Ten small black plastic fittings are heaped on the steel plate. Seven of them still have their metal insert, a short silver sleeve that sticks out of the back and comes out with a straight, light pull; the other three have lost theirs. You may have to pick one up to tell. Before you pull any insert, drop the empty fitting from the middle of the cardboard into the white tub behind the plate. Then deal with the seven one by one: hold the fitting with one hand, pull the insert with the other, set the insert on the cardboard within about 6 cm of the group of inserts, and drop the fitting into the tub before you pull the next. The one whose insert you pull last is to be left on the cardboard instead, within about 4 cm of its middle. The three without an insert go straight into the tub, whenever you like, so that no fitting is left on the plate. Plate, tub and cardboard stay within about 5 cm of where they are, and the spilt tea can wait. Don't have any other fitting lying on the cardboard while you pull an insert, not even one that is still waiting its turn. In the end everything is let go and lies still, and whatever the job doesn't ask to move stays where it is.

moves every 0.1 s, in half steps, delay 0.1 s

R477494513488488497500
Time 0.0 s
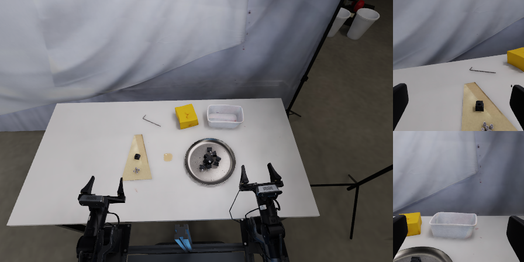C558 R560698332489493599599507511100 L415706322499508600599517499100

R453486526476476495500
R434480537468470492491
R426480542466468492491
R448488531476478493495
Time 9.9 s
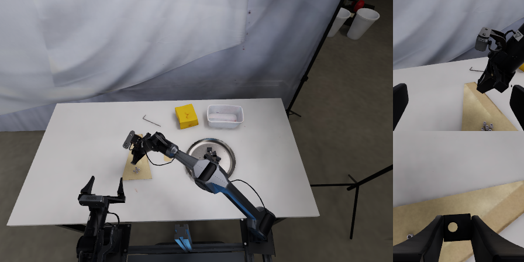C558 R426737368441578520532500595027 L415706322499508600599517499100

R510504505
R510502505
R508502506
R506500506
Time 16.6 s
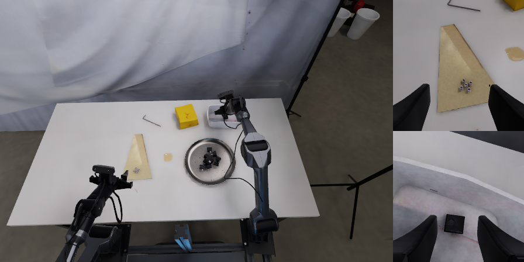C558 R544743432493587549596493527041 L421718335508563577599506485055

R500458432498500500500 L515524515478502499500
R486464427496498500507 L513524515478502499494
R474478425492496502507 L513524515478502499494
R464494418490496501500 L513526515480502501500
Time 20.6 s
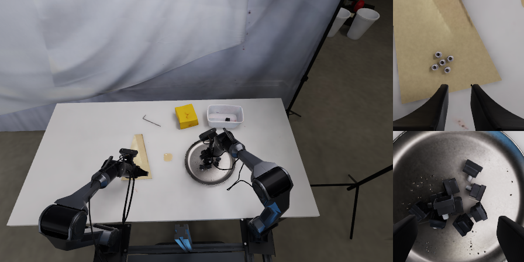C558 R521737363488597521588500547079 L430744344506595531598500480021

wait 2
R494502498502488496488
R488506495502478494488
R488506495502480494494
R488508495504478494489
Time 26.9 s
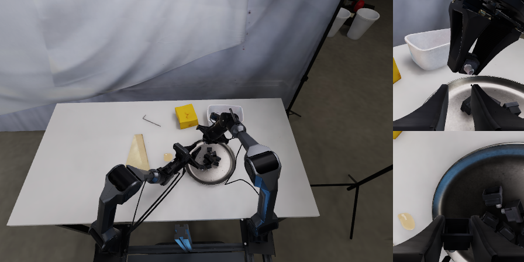C558 R513736381463592511584538461026 L504735372567519572574499432021

R498494500478548507490 L504482506508498494500
R498494500492516504490 L498484506506498496500
R498494500 L498484506506498496500
R498494500 L498484506506498496500
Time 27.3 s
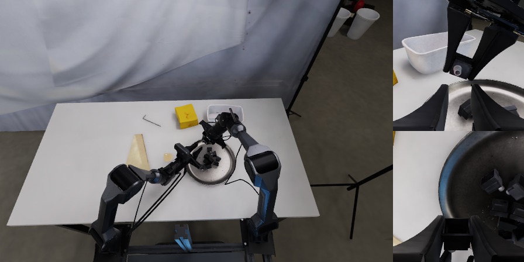C558 R513735381462592511567535434026 L505734372567517572573499432021

R500494498 L498484506506498496500
R500496498 L498486504
R500496500 L498492504
L498496502
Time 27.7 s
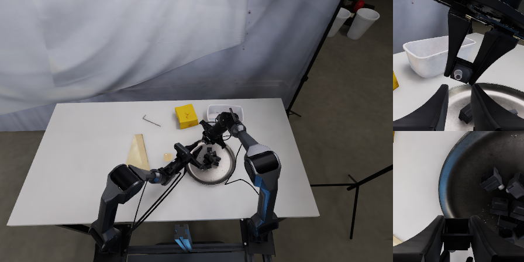C558 R513735381462592510566534433026 L505733372567515573573500432021

hold
hold
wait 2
L508498508
L515494517
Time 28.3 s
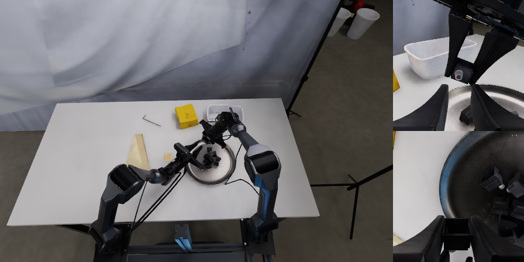C558 R513735381462592510566535433026 L505732373567514573574500432021

L521496523
L521506523
L519514521
L517518519
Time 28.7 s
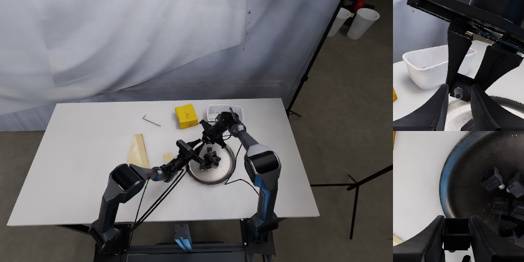C558 R513735381462592510566535433026 L509730376567511573574500432021

L509516513
L504514506
L500512502
L500512500
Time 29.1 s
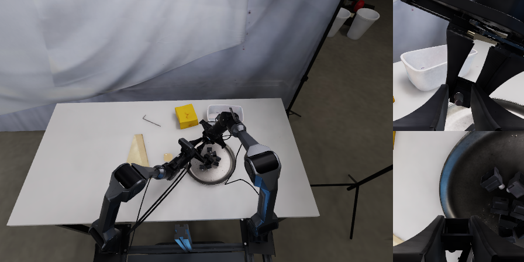C558 R513735381462592510566535433026 L510730378567512573574500432021

L500512500498500502478
L500510500498500502478
L500506500500500500492
L500506500500500500494
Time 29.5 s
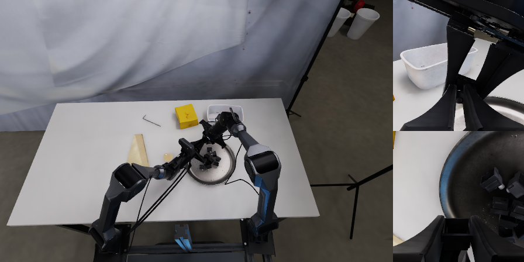C558 R513735381462592510566535433026 L510731378567513573574500432006

L494504496500500500494
L491504489500500500494
L489504487
L485504483
L483504481
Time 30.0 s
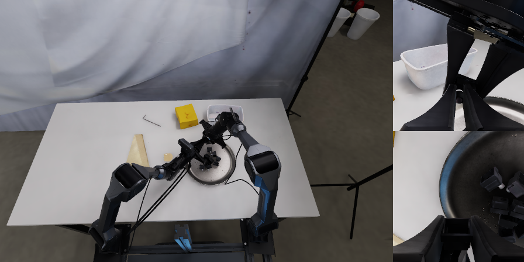C558 R513735381462592510566534433026 L510731378567512573574500432006

L481502481
L485502485
L492488492
L496480496
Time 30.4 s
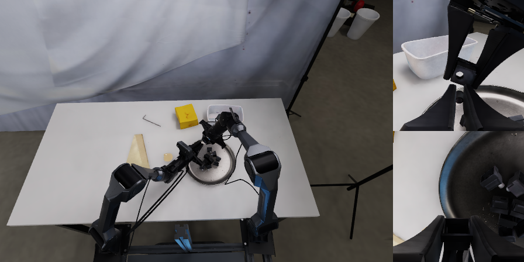C558 R513735380462592510566534433026 L508734375567515573574500432006

L498478498
L496478498
L498478498
L498482498
L498488498
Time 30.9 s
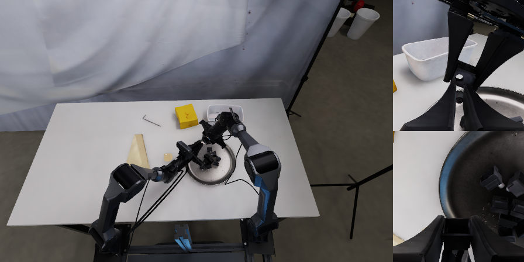C558 R513735380462592510566534433026 L508733375567514573574500432006

L500494498
hold
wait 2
L475502485494498506494
L450504469487496511494
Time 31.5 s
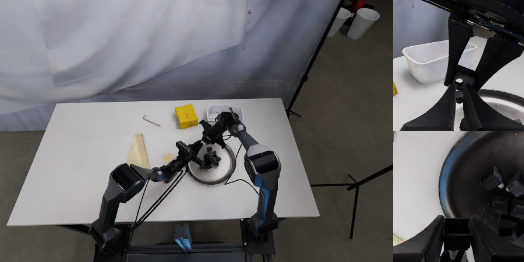C558 R513735380462592510566534433026 L507732375567513573574500432006

L438508461485496513494
R509500515506500496490 L428520468477492521494
R518500531510502493490 L419530474471490524494
R518500533510502493490 L435530482473490523494
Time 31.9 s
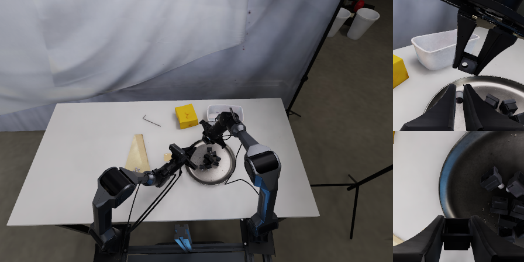C558 R513735381463592510566534433026 L498731369564523573575500434006

R522502543512504493490 L431532482471490522494
R525508549514504493490 L425534480469490524494
R524508545514504495490 L431532482471490522494
R527508550516504493490 L427534478471488522494
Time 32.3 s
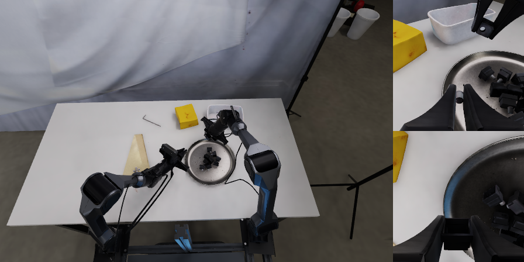C558 R516734386466593516567536435026 L486733366556540573579500439006

R529506556517504491490 L423534474469488522494
R527506552517504491490 L429532476471488520494
R531506558519504489490 L425532476469488520494
R535508564519504489490 L421534474467486520494
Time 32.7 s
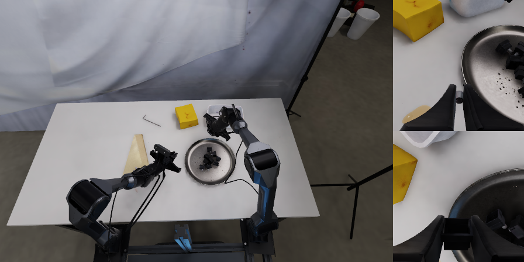C558 R520734393471593524568538437026 L475736363547555569583500444006

R533506560517504491490 L429530476469488518494
R538506568521504489490 L427532472467486518494
R542506576523504487490 L423532472465484518494
R536506570521502487490 L429528474469486516494
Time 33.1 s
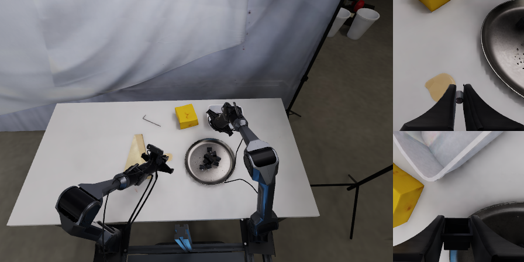C558 R526735402477592533570539440026 L464739359537568563587499450006

R540504574523502487490 L431526476469486516494
R542504578523502485490 L431524478469486514494
R544504582525502485490 L433522478469486514494
R537514586523502487490 L433520476467484512494
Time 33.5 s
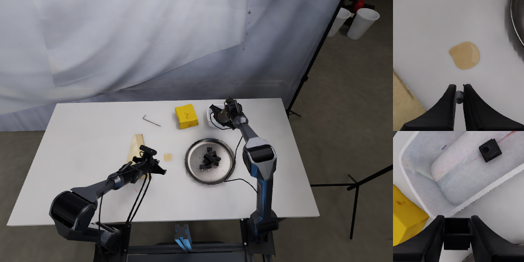C558 R532735414484589543572540444026 L453743355525580555591500458007

R529522590519502489490 L429518476463482512494
R518522569512502493490 L443514481471484510494
R507530564508502496490 L439516479467484510494
R496538566506502498490 L433516476463480512494
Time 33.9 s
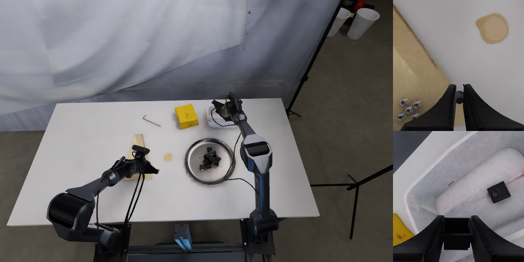C558 R536739426489586550574541447026 L443745352516589543594499467006

R495530548 L423520474457476514494
R501522522 L420524470453476514494
R502512506498500500522 L420530468449474511494
R502504504500500500522 L422530466449474509494
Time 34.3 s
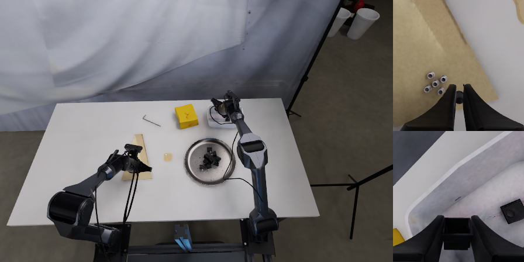C558 R535743433490585552574541448027 L432747349507596527598499479006

R503490476498498500518 L439538471458480508494
R505478448496496498500 L455546476466486506494
R506464432496494496500 L467550480474490505494
R490470429494484492500 L479548485482492503494
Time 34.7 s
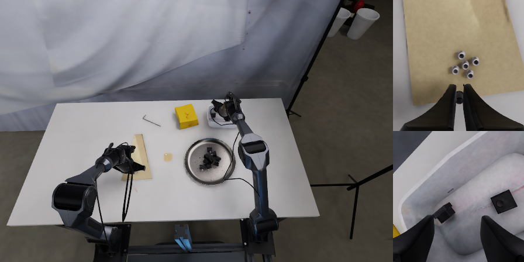C558 R536741427490587549575539446046 L423752346502600508599499490006

R474488427491476487500 L487544489488496503494
R469504436489476487500 L492536494492498502494
R464516428485472485500 L492528494494498502494
R464520422481470483500 L492518492494500502494
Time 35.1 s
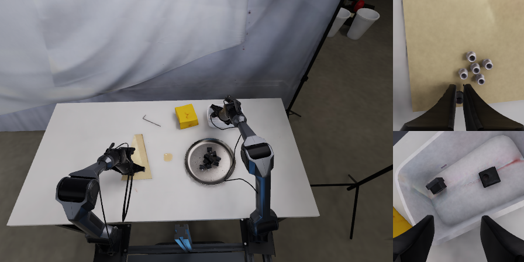C558 R534738417490589544581533452046 L422757346502600505600499492006

R472518432485472485500 L495514490492500502494
R470518430485470485500 L495514488492500502494
R468518424483468483500 L495514488492500502494
R475514443487476487500 L495512490492500502494
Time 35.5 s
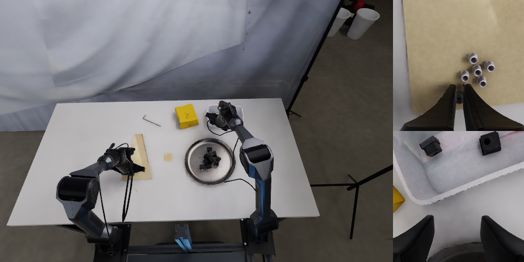C558 R530741406491593535590523462046 L421757346501600505600499492006

R475514443487476487500 L495510490494500502514
R475514441487474487500 L496506492496500502509
R475516435485472485500 L498478494498500502506
R474516432485472485500 L500452492500500500500
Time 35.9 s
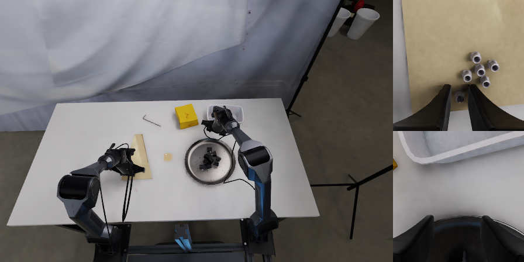C558 R526742397493596527595514473046 L421759345501600503600499492016

R475514439487474487500 L511432487516504499505
R479514443489474489500 L519420489532506498505
R483512449489476489500 L523426483542508496500
R484512453490478491500 L529434484546510496500
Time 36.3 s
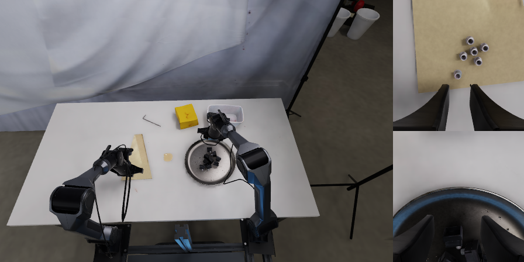C558 R522744388496598520599507486046 L422750342501599510600500490020

R484510459490482491500 L529442488546510494500
R488508463492484494500 L526446491542510494500
R490508471494488494500 L522456497534508494500
R493508474494488494500 L520462499530506494500
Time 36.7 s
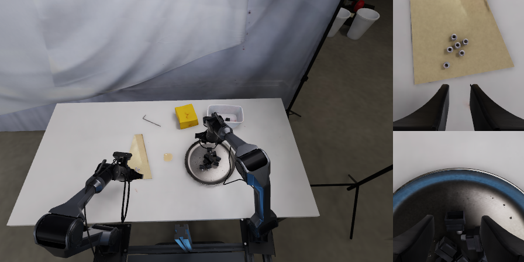C558 R520745383498599516600503494046 L425742338504595531599500485020

R493506478494490496500 L518466501528506494500
R495506478494490496500 L516468501524504495500
R495506480496492496500 L516470501522504495500
R495506482496492496500 L514474503518502495500
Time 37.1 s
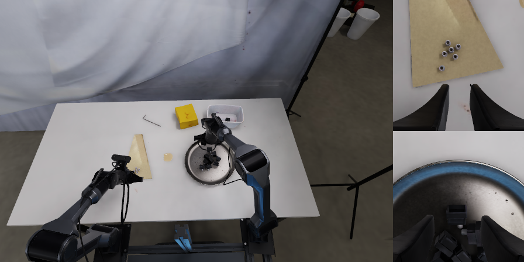C558 R519746381499599514600502498046 L427738337507591541598500483020

R497504486496494498500 L512476503518504495500
R499502488 L514474503518504495500
R499502490 L514474503520504495500
R498502492 L512478505516504495500
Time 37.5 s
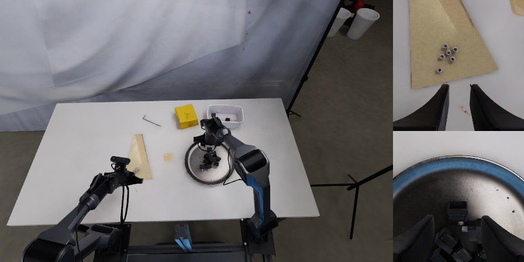C558 R519746380499599513600501500046 L428736336509588547598500481020

R498502492 L510482507512502497500
R498502492 L508486506508502498500
R498502494 L508486506508502498500
R498502496 L508486506506502496500
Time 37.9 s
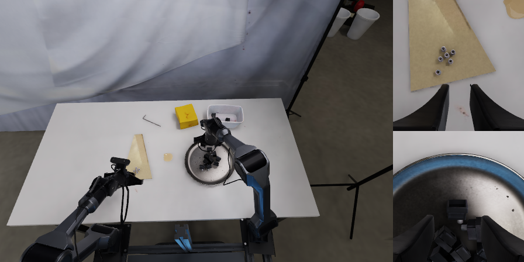C558 R519746379500599513600500501046 L428735336510587549598500481020

L508486506506500496500
L506490506506500498500
L506492506
L504494504
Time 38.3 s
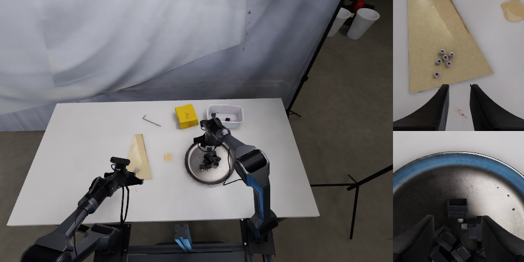C558 R519746379500599512600500501046 L429734337511585551598500480020

hold
hold
hold
hold
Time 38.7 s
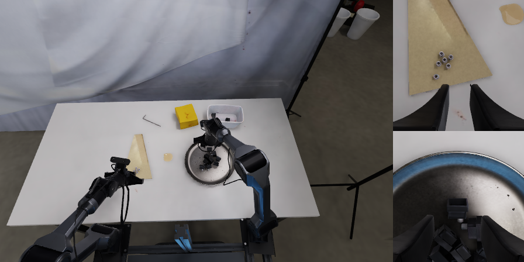C558 R519746379500599512600500501046 L429734337511585552598500480020

R500524502
R500546506
R500560508 L527500513508510496500
R497564514 L555498527516520495500
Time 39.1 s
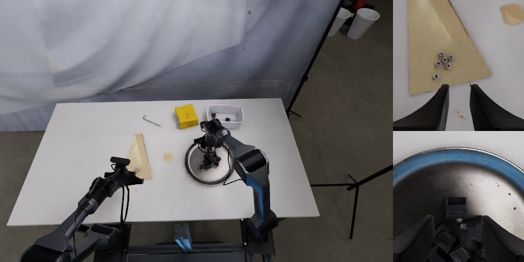C558 R519749378500599511600500501046 L429734337511585552598500480020

R497550512 L559498529516522495500
R497536512 L565506529516522493500
R497528512 L571510530516522493500
R499524510 L571510530516522493500
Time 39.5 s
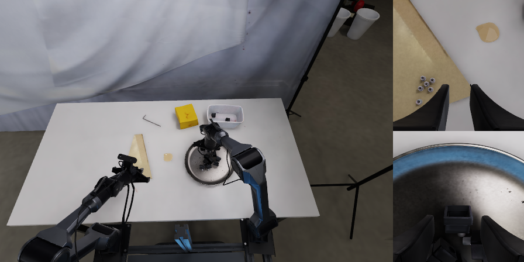C558 R518756379500599511600500502046 L439732342521578560595499468020

R500518508 L575510530516520493500
R500514506 L576510532517520491500
R502512506 L576508534517518491500
R502512506 L578504538519518489500
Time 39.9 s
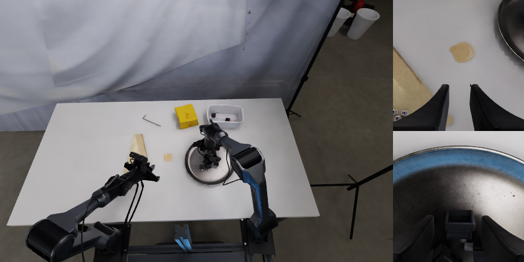C558 R518758379500599512600500502046 L451733347531570564590499457020

R502512506 L580498542519518487500
R502512504 L570498536517516489500
R502510504 L572498534517514489500
R502506502 L574500536519512487500
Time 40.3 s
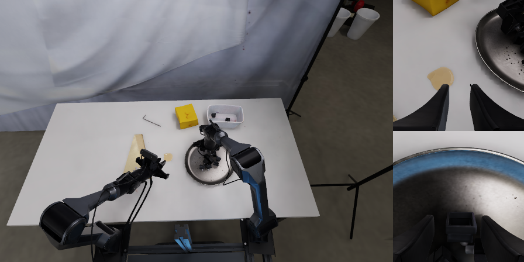C558 R518758380499599512600501502046 L463733353542562567586499448020

R502504500 L555502529515508491500
R502504500500502500460 L554500531515508491500
R502502500500502500460 L558500533517508489500
R502500500500502500468 L566500536519508487500
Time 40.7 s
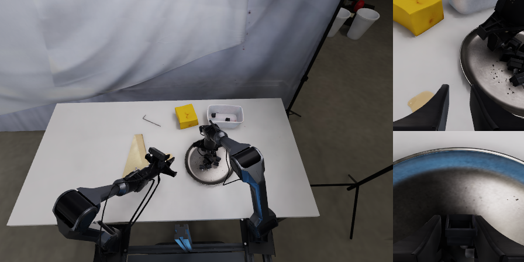C558 R518759380500599512600500502029 L474732357549553569582498443020

R502498500500500500475 L566500536519508487500
R500468500500502502475 L556500533517506489500
R500438498500504502475 L549500529515504491500
R500430498 L535502522512502493500
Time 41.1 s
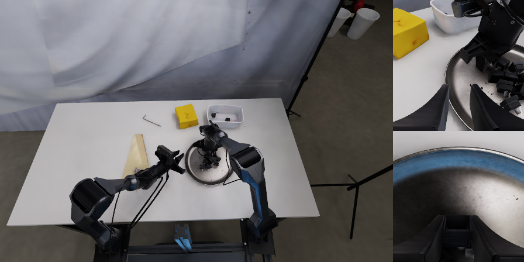C558 R518759380500599512600500501026 L484732362556543571579498438020

R494428502499518512490 L535502522512502493500
R488436505499532522490 L537502524513504491500
R486444505497542528490 L539502526513504491500
R484448507494544530490 L539502524513502491500
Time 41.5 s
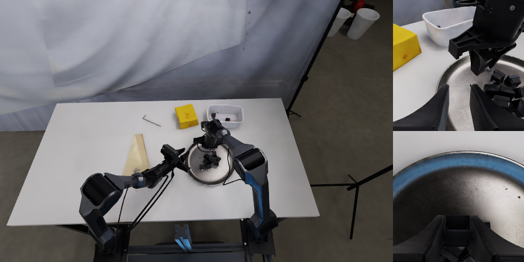C558 R517750380495599511599506491026 L490732365560535572577499436020

R484450507494544532490 L537502520513502491500
R482450507492544532490 L535504518512504493500
R482450507492544532490 L529504520512502493500
R482450507490544532490 L527504519512502493500
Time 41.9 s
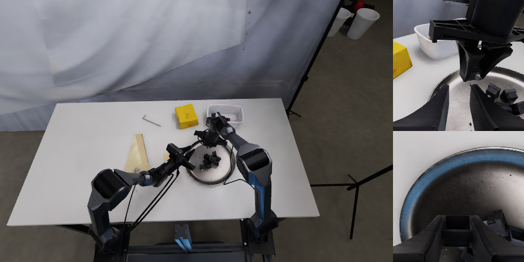C558 R515745381483598510592519467026 L497732368564527572575498434020

R482450507490544532490 L527504517510502493500
R482450507490540530490 L523504515510500495500
R486458505493528522490 L515504511506500496500
R488460505495524520490 L512504509506500496500
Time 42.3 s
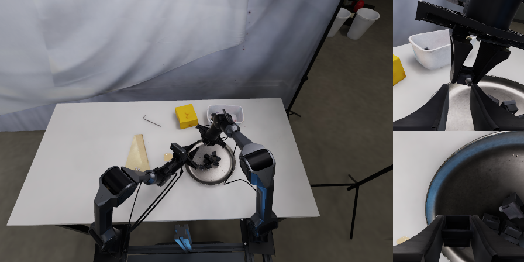C558 R513741381471595509578529445026 L501732370566521572574499433020

R488462503495520518490 L509504511506498496500
R488462503495520518490 L511506511506498496500
R492468504497514514490 L511506511506500496500
R494474502500508508490 L511506513506500496500
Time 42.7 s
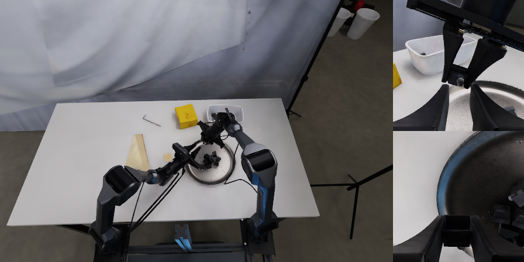C558 R512738382465593510569532435026 L504731371567517572574499432020

R496478502502502506490 L509506513
R496480502 L506506508
R496480502 L502506504
R498480500 L500506504
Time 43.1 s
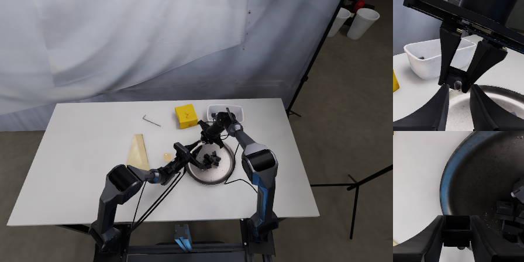C558 R511737382464593510566533433026 L505731372567514573573499432020

R498484502 L500506504
R498488502 L498508504
R498494502 L498506502
L498504502
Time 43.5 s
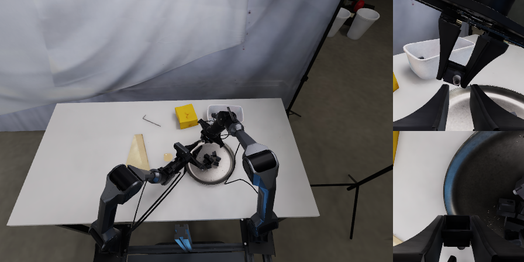C558 R511735382463592511566535433026 L505732372567514572573499432020

hold
hold
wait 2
L505502512
L515504521500498498500
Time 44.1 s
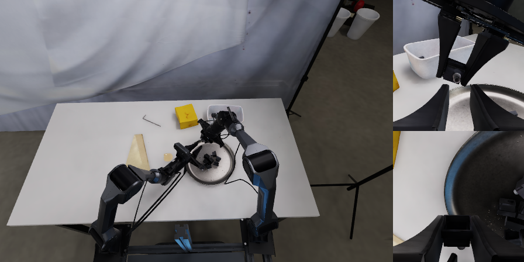C558 R511735382462592511566535433026 L505732373567514573573500432020

L519504527
L519508525500496500500
L519510523
L517512521
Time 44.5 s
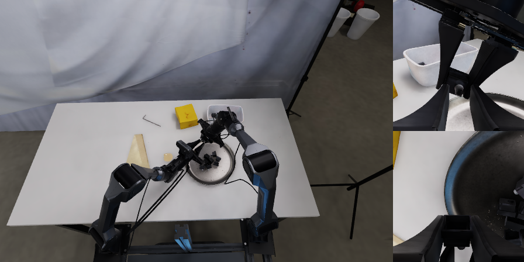C558 R511735382462592511566535433026 L508732377567511574574499433020

L511512513
L506512504
L502510500
L502510498
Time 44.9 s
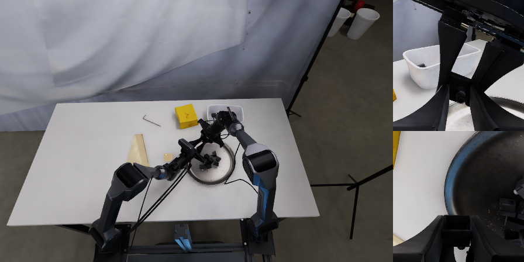C558 R511735382462592511566535433026 L510732379566511574575500434020

L502510498
L502508498496502504480
L502508498498502504480
L500504500498500502492
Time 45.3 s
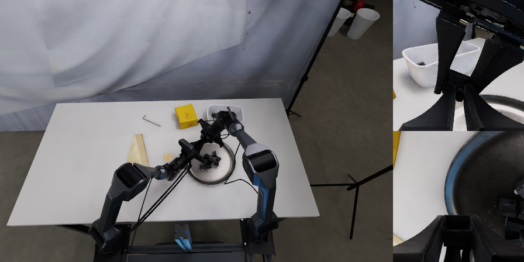C558 R511735382462592511566535433026 L510733379566512574575500433007

L498504500498500502494
L494504494498500502494
L491502489498500502494
L489502487
L485502485
L483502483
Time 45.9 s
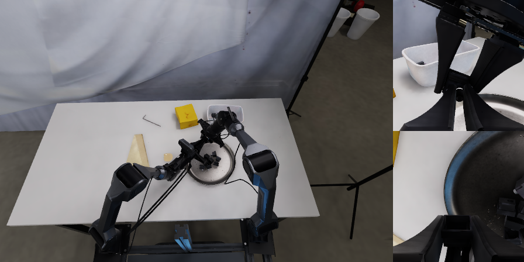C558 R511735382462592510566534433026 L510733378566513574575500433007

L481502483
L485500487
L490490493
L496480498504500494494
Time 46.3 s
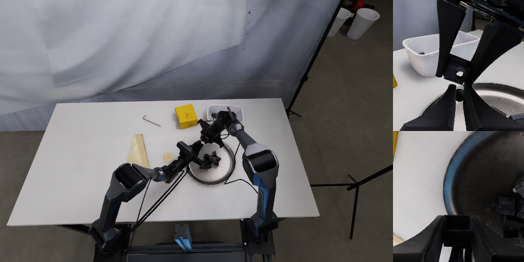C558 R511735382462592510566534433026 L508736376566517573575500433007

L496478498504500494494
L496478498506500494494
L496478500506500496494
L498480500504500496494
L500486500
